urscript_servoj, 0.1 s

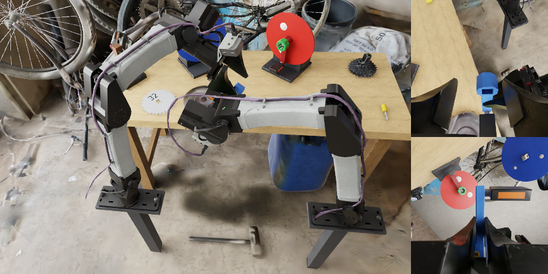R joints 79 108 91 -49 62 -83, 240 30 701, 90 1 -43, 22 85 48, 12. L joints -36 98 104 -62 56 61, 244 0 755, -23 -86 -46, -93 34 -16, 71. Camera -410 -17 1332, 61 12 -78, 12 -99 -6
servoj([1.3800, 1.8893, 1.5872, -0.8631, 1.0865, -1.4548]) # right
rq_move(220) # right
servoj([-0.6257, 1.7151, 1.8157, -1.0762, 0.9760, 1.0676]) # left
rq_move(46) # left

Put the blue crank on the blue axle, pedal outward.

servoj([1.3796, 1.8919, 1.5974, -0.8702, 1.0996, -1.4418]) # right
rq_move(255) # right
servoj([-0.6373, 1.7005, 1.7884, -1.0944, 0.9282, 1.0606]) # left
rq_move(48) # left
